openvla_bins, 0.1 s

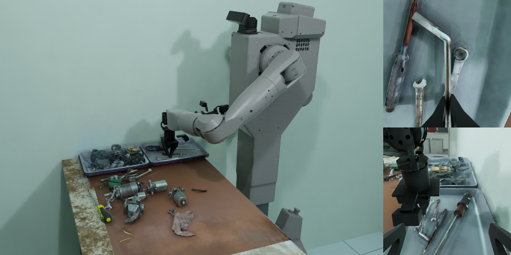R 1 -21 2119, -91 32 -26, -36 -32 88, 89. L -117 148 2052, -1 94 34, 39 32 -86, 5. Camera 868, 0 -94 -34

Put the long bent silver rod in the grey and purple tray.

128 128 128 128 128 128 252 129 129 129 128 128 128 0
